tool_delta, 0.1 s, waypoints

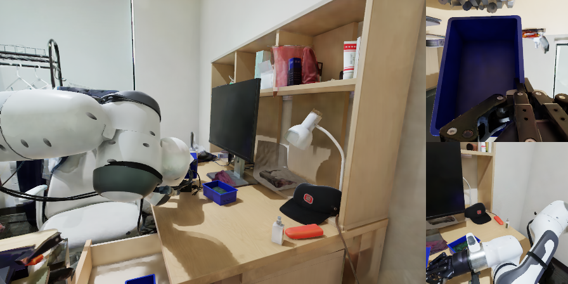R -164 281 994, -5 19 98, -100 -2 -5, 4. Camera 390, 0 16 99, 100 -2 0

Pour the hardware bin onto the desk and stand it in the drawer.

R501500500500501500496
